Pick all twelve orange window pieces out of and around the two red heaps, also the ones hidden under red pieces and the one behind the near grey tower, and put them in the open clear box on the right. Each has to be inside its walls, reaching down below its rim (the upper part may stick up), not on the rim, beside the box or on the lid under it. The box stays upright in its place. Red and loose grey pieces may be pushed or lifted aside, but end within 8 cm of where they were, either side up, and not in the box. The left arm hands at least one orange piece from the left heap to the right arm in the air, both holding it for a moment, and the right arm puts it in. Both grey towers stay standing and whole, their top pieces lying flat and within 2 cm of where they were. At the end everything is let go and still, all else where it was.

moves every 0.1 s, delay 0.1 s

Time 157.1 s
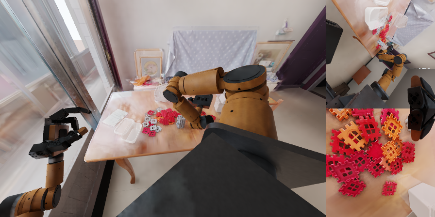C542 R581651433511594533411524461068e515582371 L417590324597498525475490596069e396635201 E462542

hold
hold
R502499499501502500500e501498503
R506497495501507500500e503492510
R509494490500513501500e505482519
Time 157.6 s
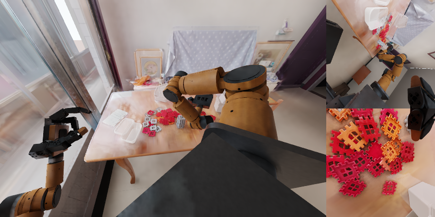C542 R583651432513594533410525465068e516579374 L417590324597498525475490596069e396635201 E462542

R510491484500518502500e509474527
R509489479499522502500e513469532
R506488475497526503500e518464534
R501487473496527504500e523462534
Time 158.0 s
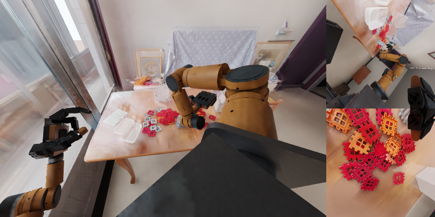C542 R586646422521595525403523496069e522567385 L417590324597498525475490596069e396635201 E462542

R495486473494526506500e526462531
R491486473492524507500e527464527
R488486478493520507500e526470521
R489489484494515506500e521478515
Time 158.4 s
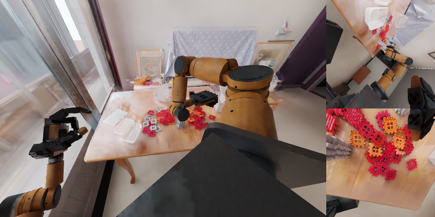C542 R583640411518598507405516528069e531553396 L417590324597498525475490596069e396635201 E462542

R493493490496508504500e513487508
R497497497499503501500e505495503
hold
hold
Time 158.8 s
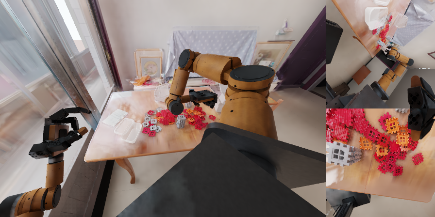C542 R581638409516599503407514535069e536549399 L417590324597498525475490596069e396635201 E462542

hold
hold
R500507500499502501500e503505503
R503525502496506502500e511518510
R510541506494511503500e520532517
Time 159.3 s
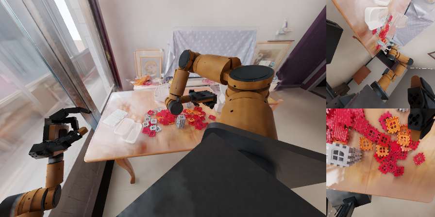C542 R581643409514599499408514538069e539553402 L417590324597498525475490596069e396635201 E462542

R521546511495515502500e528538519
R531540517498516501500e532537518
R535529518500514500500e530529513
R527515513501509499500e520518508
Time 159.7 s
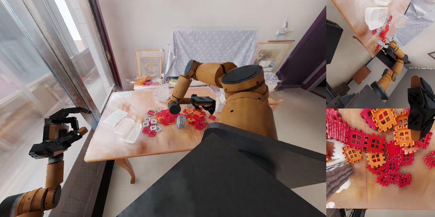C542 R593660416510599492418513556068e548565408 L417590324597498525475490596069e396635201 E462542

R512505505501504499500e508508503
R502501501
hold
hold
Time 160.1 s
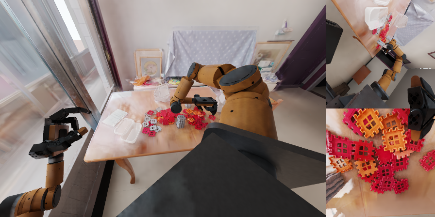C542 R595661417511599492420513559068e552569409 L417590324597498525475490596069e396635201 E462542

hold
R499505500
R499511500
R499509499
R500506499
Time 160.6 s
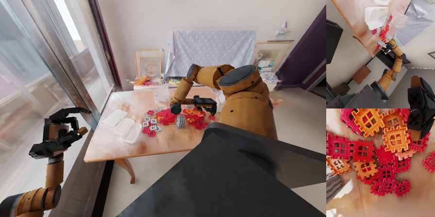C542 R595664417511599492420514559068e550571408 L417590324597498525475490596069e396635201 E462542

R500506500e491504495
R500506500e490504495
R503503497
R507501492
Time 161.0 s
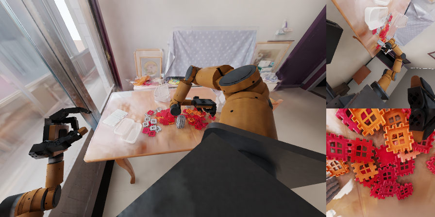C542 R595666416511599492420513559068e549572407 L417590324597498525475490596069e396635201 E462542

R509500490
R510500490
R508500492
R508500492
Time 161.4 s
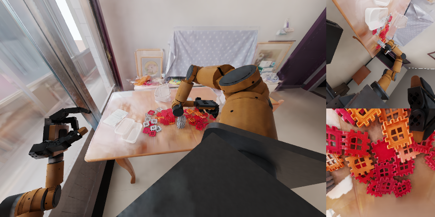C542 R599666412511599492420513559068e550571408 L417590324597498525475490596069e396635201 E462542

R509499491
R507499493
R507500493
R509501491
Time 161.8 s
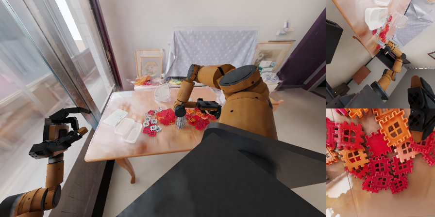C542 R602666409511599492420513559068e552570408 L417590324597498525475490596069e396635201 E462542

R505501494
R504503495
R506506494
R504499496
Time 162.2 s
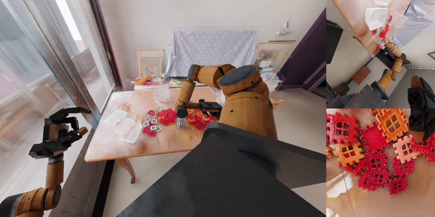C542 R605666407511599492420514559068e552570409 L417590324597498525475490596069e396635201 E462542

R500500500 B500500500
R500500500
R500505499
R500505499
